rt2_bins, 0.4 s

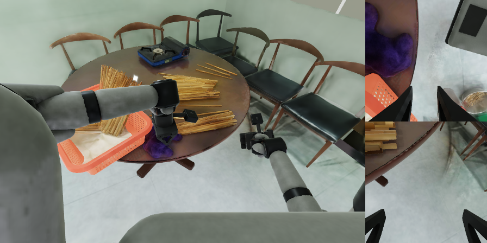R 585 -269 30, 73 -11 -67, 2 -98 18, 89. L 467 111 162, 0 -1 -100, -96 -27 0, 28. Base. Camera 64 61 661, 70 -1 -71, -1 -100 1

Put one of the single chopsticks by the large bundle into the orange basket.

0 128 128 128 128 128 128 3 128 128 128 128 128 128 178 143 121 127
